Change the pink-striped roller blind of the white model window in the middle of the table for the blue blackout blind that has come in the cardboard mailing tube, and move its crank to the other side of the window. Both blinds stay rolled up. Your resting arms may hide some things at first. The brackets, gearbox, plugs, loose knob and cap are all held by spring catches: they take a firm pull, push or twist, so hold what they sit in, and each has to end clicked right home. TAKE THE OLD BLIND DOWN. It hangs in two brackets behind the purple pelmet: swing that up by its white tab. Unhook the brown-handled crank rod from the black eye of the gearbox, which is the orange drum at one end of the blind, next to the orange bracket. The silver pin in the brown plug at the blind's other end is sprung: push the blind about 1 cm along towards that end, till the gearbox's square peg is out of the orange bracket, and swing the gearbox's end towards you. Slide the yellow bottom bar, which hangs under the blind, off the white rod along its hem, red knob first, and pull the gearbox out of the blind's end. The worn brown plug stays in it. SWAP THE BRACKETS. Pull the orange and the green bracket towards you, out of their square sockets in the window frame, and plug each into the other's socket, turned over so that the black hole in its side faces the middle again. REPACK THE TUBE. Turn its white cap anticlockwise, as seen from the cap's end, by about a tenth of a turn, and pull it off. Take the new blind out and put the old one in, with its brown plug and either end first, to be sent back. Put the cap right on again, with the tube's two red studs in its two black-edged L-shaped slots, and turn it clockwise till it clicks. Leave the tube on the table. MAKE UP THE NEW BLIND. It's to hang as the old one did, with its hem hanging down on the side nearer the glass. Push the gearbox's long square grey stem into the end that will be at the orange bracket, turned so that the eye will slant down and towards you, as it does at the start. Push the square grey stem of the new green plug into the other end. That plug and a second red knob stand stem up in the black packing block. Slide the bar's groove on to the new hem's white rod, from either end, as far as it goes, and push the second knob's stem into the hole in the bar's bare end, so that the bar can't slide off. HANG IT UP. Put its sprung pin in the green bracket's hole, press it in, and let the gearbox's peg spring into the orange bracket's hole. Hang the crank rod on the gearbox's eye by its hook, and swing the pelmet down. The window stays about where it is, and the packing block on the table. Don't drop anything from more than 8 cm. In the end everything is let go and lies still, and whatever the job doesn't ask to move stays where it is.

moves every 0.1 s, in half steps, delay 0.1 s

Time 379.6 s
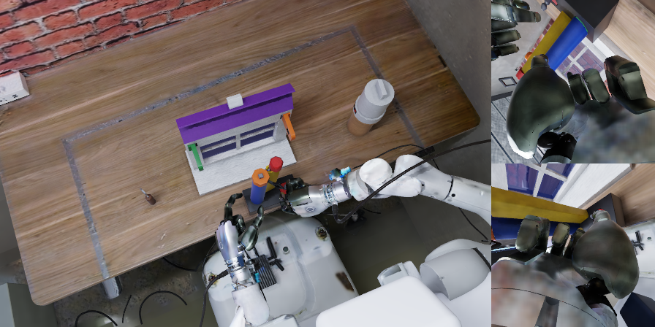C573 R532814331472587541583500556035e657749295 L503806319552503585415500552054e491773176

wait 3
R494518508 L506500513
R490534516 L512502525
R493528511 L511498522
R492524509 L512500519
R491524511 L512500519500498500500
R494526513 L512500519
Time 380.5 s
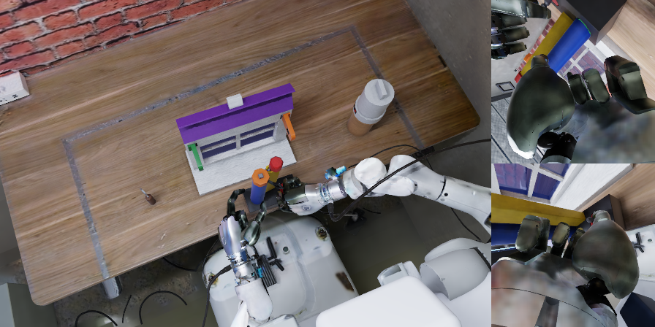C573 R530819334472587541583500556035e654753296 L505806323551503586414500551054e492775179

R494520508 L509498516
R497510505 L507500515
R499504503 L509500514
L509500516499500503500
L509500516
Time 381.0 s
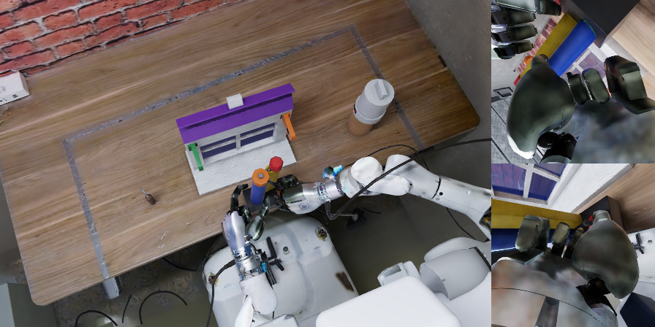C573 R529822335472587541583500556035e653755296 L507807327550504586414500551054e495776181

L509498516
R501502502500500500467 L507498510502500499460
R500502500500500500467 L504500505500500500460
L501500502500500500465
L501500502500500500465
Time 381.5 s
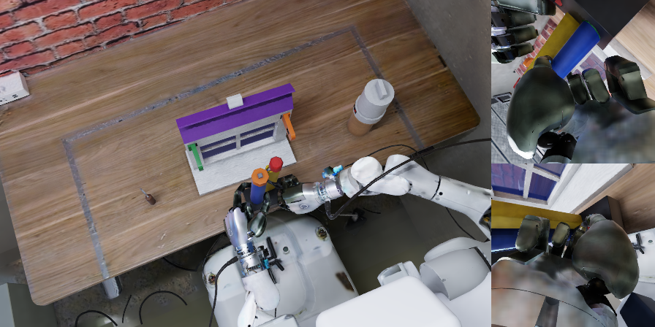C573 R529822335471587541583501556007e653755296 L508806328550504586414499550038e496777183

L501500502500500500465
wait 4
R502484499
R502466499
R501452502
R499450503
